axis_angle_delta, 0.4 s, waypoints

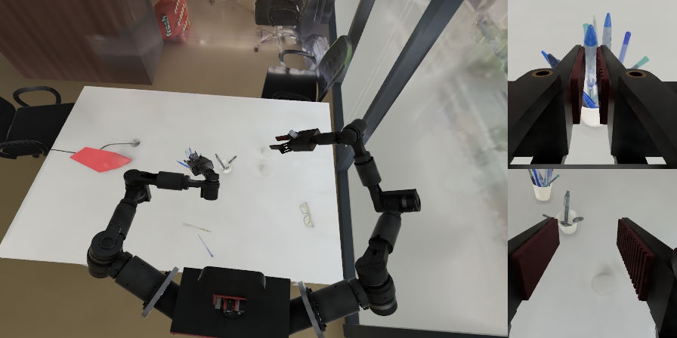R 609 -88 362, 31 68 -67, 91 -43 -1, 47. L 597 331 167, 58 48 -65, 58 -81 -8, 9. Camera -91 -42 1367, 48 3 -88, 10 -99 2

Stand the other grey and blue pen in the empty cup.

right position: 0.2 -0.1 0.2; rotation: -0.72 0.60 -0.35 0.2; gripper: 4.9
left position: -0.1 0.0 -0.7; rotation: -0.10 0.98 0.15 0.9; gripper: 0.4
